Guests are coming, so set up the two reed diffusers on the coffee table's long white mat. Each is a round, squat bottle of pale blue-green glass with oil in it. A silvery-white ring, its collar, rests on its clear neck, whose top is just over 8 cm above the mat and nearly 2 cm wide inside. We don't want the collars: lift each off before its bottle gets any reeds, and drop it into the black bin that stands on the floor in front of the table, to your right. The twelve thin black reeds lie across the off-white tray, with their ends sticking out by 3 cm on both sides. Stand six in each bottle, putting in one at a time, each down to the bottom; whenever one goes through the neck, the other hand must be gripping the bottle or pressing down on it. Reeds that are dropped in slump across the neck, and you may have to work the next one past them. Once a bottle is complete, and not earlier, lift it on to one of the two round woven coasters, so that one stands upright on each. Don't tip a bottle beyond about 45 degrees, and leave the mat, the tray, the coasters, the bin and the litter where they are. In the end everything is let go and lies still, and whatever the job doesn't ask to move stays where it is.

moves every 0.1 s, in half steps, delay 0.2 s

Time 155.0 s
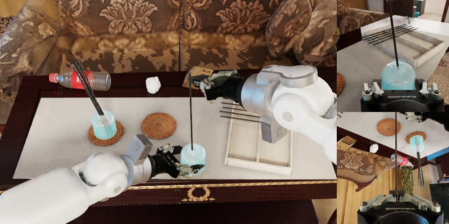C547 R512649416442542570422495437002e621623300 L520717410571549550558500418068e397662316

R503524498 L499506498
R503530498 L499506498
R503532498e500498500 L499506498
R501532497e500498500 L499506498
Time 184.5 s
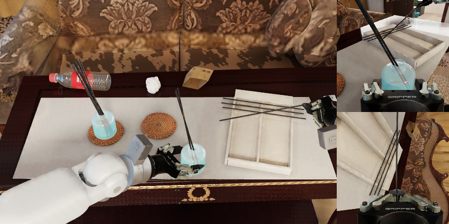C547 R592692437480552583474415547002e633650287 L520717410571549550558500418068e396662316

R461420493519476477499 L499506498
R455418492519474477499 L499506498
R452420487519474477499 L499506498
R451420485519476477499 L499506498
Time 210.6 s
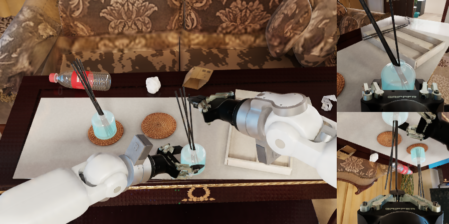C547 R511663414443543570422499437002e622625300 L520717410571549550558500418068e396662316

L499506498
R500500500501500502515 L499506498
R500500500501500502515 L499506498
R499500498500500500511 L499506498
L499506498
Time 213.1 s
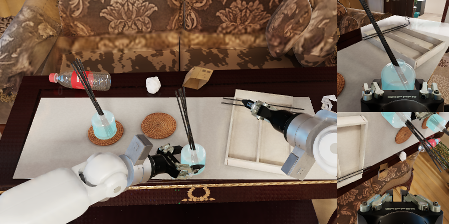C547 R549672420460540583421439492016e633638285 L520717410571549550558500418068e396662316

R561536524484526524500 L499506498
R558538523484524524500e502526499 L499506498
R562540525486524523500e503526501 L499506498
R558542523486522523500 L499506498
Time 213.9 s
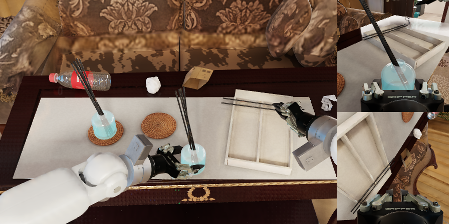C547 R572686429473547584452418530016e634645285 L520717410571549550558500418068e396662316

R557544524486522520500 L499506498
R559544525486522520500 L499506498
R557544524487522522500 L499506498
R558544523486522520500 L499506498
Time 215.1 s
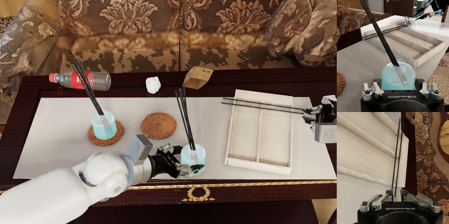C547 R598706441484558580502420559016e630652293 L520717410571549550558500418068e396662316

R520518506495508508500 L499506498
R516516504496506505500 L499506498
R516514504496504505500 L499506498
R515514505496504505500 L499506498
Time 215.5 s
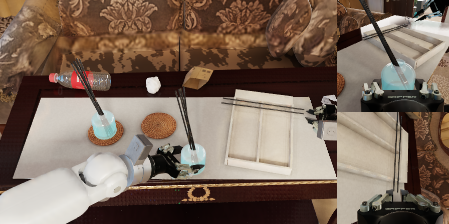C547 R601709442485560579509421561016e629653294 L520717410571549550558500418068e396662316

R515514505496506505500 L499506498
R511514503498506504500 L499506498
R508510502 L499506498
R504506500 L499506498
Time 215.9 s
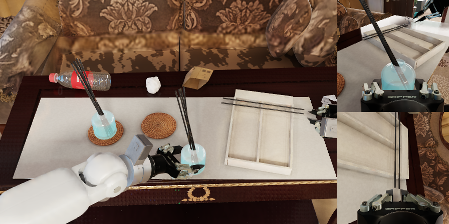C547 R603710443485561578513423563016e629654295 L520717410571549550558500418068e396662316

L499506498
L499506498
L499506498
L499506498
L499506498
L499506498
L499506498
L499506498
R491514520 L499506498
R479528539 L499506498
R473532540 L499506498
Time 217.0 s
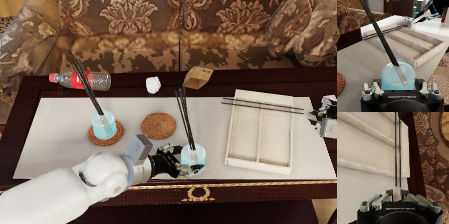C547 R604712444486561578514423563016e628654296 L520717410571549550558500418068e396662316

R482526532 L499506498
R494516520 L499506498
R496512512 L499506498
R500506504498500501485 L499506498
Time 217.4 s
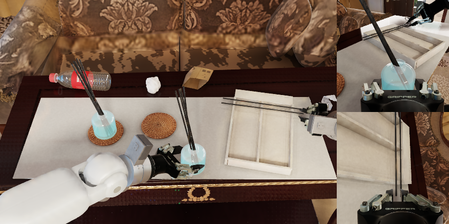C547 R599716451486561578514423563016e623657303 L520717410571549550558500418068e396662316

R500504500498500501485 L499506498
R500502500500500500493 L499506498
L499506498
L499506498
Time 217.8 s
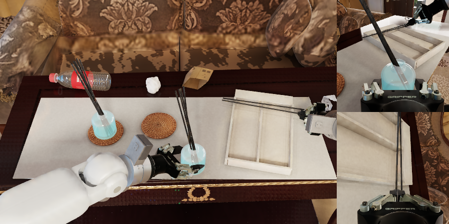C547 R599718452485561578515424563003e622657304 L520717410571549550558500418068e396662316

L499506498
R501456483504492491499 L499506498
R503410466510484485499 L499506498
R495386477516478481499 L499506498
R485396490519476477499 L499506498
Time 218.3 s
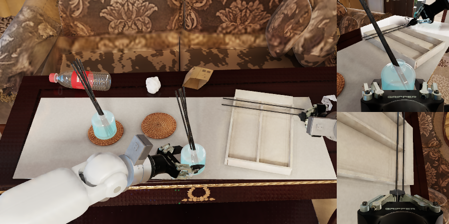C547 R599715449485561578509423563003e624656302 L520717410571549550558500418068e396662316

R474416492518474475499 L499506498
R478416495519474474499e514488480 L499506498
R486444499512486486499e507498489 L499506498
R494472501 L499506498
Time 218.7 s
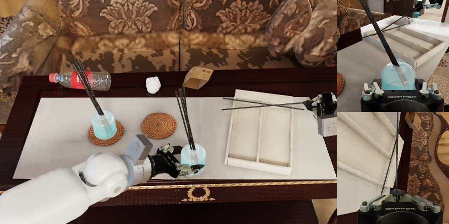C547 R597697446481555581484417553002e629650295 L520717410571549550558500418068e396662316

R499496498 L499506498
R500498500 L499506498
L499506498
L499506498
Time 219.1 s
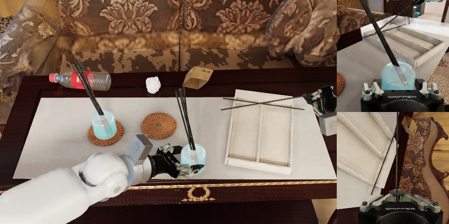C547 R595692446480553583480415549002e629650294 L520717410571549550558500418068e396662316

L499506498
L499506498
R488472496507490489499 L499506498
R475444490514478477499 L499506498
R461420486518474475499 L499506498
R458416486519474477499 L499506498
R451420481519474477499 L499506498
R451422478518476475499 L499506498
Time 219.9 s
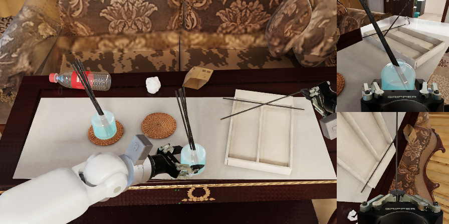C547 R590684443476549583460417538002e631647292 L520717410571549550558500418068e396662316

R445424475519476477499 L499506498
R444426473517476478499 L499506498
R448436468515476479499 L499506498
R449436470516478481499e505498490 L499506498
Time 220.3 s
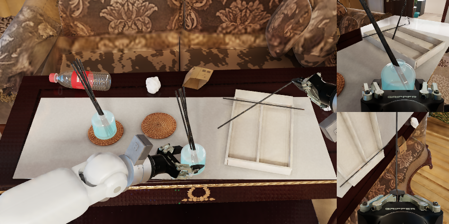C547 R580671438470545584440422519002e632644289 L520717410571549550558500418068e396662316

R451442469515480482499e504500491 L499506498
R446450469513480483499 L499506498
R446458469510482482499 L499506498
R444444469513482483499 L499506498
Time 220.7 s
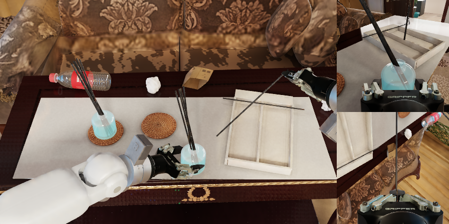C547 R570660432463541583427431502002e633643287 L520717410571549550558500418068e396662316

R442446470515480482499 L499506498
R438452472515478482499 L499506498
R436454476515480482499 L499506498
R432456476515480482499 L499506498
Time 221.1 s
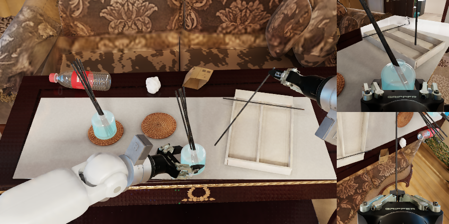C547 R559653426458540581419442487002e633641287 L520717410571549550558500418068e396662316

R428460478515478482499 L499506498
R430464482515478482499 L499506498
R430468484514480480499 L499506498
R428470485514480480499 L499506498
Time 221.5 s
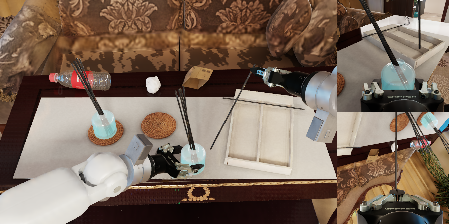C547 R546647422452539578415456470002e632639289 L520717410571549550558500418068e396662316

R423474486515478482499 L499506498
R427480488515480482499 L499506498
R457486491507488489499 L499506498
R460486489507488489499 L499506498
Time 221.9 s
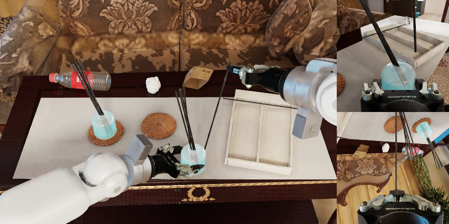C547 R532644420447539575416472454002e628636294 L520717410571549550558500418068e396662316

R460486492509488488499 L499506498
R453488489507488489499e486468511 L499506498
R475490494506492494499e491468501 L499506498
R482488497506494494499 L499506498
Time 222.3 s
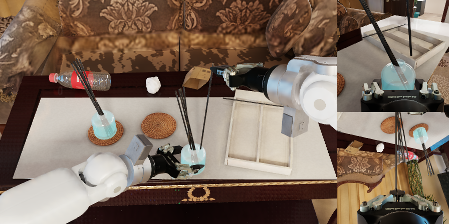C547 R523643418444541572418482446002e625634298 L520717410571549550558500418068e396662316

R481492495505494492499 L499506498
R477490493506494494499 L499506498
R482490494506494494499 L499506498
R481492493504494495499e493470497 L499506498
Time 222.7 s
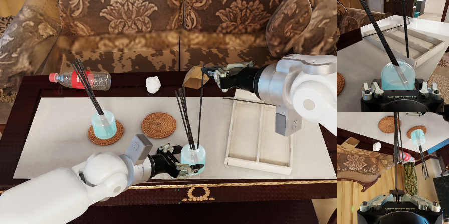C547 R519643417442541571420487442002e624630299 L520717410571549550558500418068e396662316

R484490493502496496499e492466495 L499506498
R488490496504496495499 L499506498
R484490493504494495499 L499506498
R491492496 L499506498
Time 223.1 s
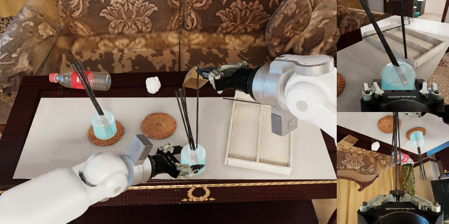C547 R515643416441541570421491439002e622626299 L520717410571549550558500418068e396662316

R497490499 L499506498
R500490500 L499506498
R499490498 L499506498
R499490498 L499506498
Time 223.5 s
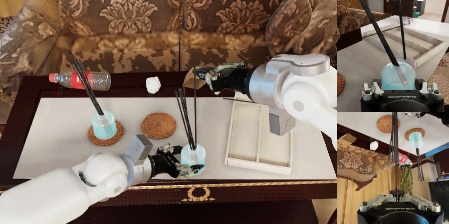C547 R514643416441542569422493437002e622626300 L520717410571549550558500418068e396662316

R499494498 L499506498
L499506498
L499506498
L499506498
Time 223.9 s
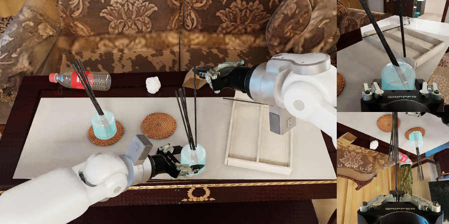C547 R514642416441541569422494437002e622625300 L520717410571549550558500418068e396662316

L499506498
L499506498
R498502504 L499506498
R494504509501500502499 L499506498
R495508510 L499506498
R498518508503502501499 L499506498
R500526504e501494497 L499506498
R502534499e500492496 L499506498
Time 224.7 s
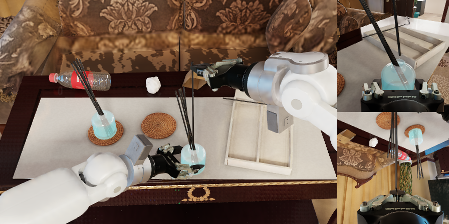C547 R513641417440539570423494437002e621625300 L520717410571549550558500418068e396662316

R503520498 L499506498
R502512499 L499506498
R502514499 L499506498
R502518499 L499506498
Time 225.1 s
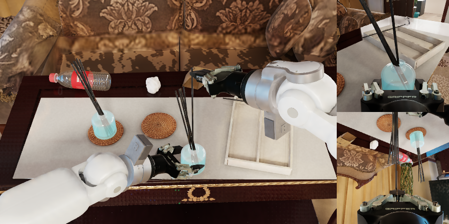C547 R513645417441540570422494437002e621624300 L520717410571549550558500418068e396662316

R502524499 L499506498
R503528501 L499506498
R504532500e502498499 L499506498
R504530500e501498497 L499506498
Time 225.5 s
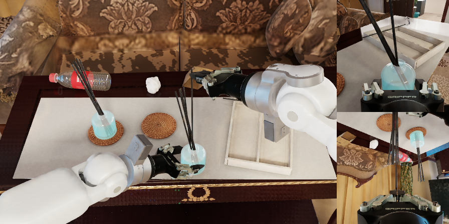C547 R512646416440539570422495437002e622624299 L520717410571549550558500418068e396662316

R503522498 L499506498
R501510497 L499506498
R502516499 L499506498
R502520499 L499506498
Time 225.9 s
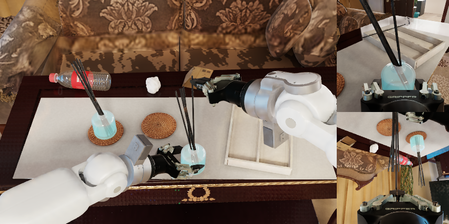C547 R513651416441539570422494437002e622625299 L520717410571549550558500418068e396662316

R502524499 L499506498
R502530499 L499506498
R502532499 L499506498
R502532499 L499506498
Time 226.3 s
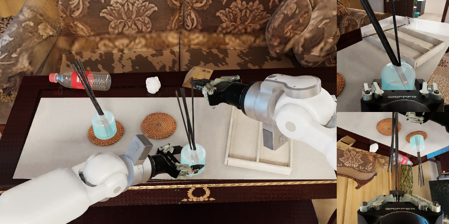C547 R513652416440539570422495437002e622625299 L520717410571549550558500418068e396662316

R502530499 L499506498
R503530498 L499506498
R503530498 L499506498
R503530498 L499506498
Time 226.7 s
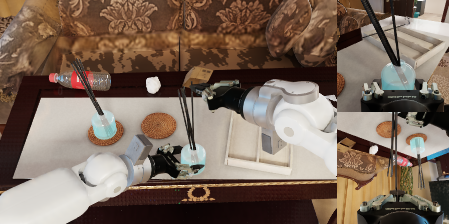C547 R513655415440539570422495437002e623626299 L520717410571549550558500418068e396662316

R502532499 L499506498
R502530499 L499506498
R503530498 L499506498
R503530498 L499506498
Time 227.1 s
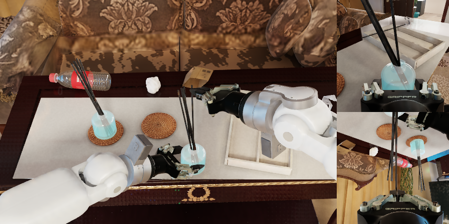C547 R513658415440539570422495437002e623627299 L520717410571549550558500418068e396662316

R503532498 L499506498
R502532499 L499506498
R502524499 L499506498
R502518499 L499506498
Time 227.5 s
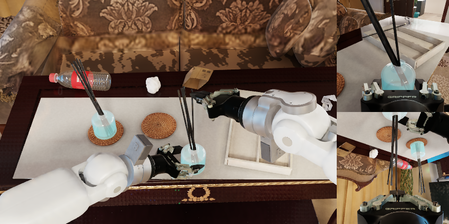C547 R513660415440539570422495437002e623628299 L520717410571549550558500418068e396662316

R502514499 L499506498
R502514499 L499506498
R502514499 L499506498
R502510499 L499506498
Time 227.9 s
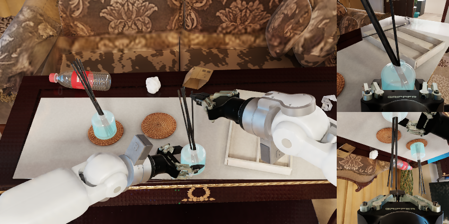C547 R513662415440539570422494437002e623628299 L520717410571549550558500418068e396662316

R500506500 L499506498
L499506498
L499506498
L499506498
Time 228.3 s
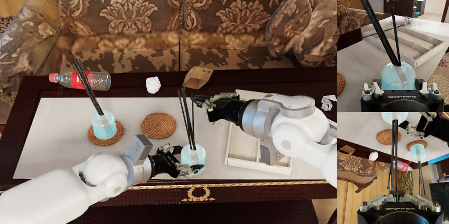C547 R513663415441539570422494437002e623629299 L520717410571549550558500418068e396662316

L499506498
R500500500500500500515 L499506498
R500500500500500500515 L499506498
R500500500500500500511 L499506498
L499506498
L499506498
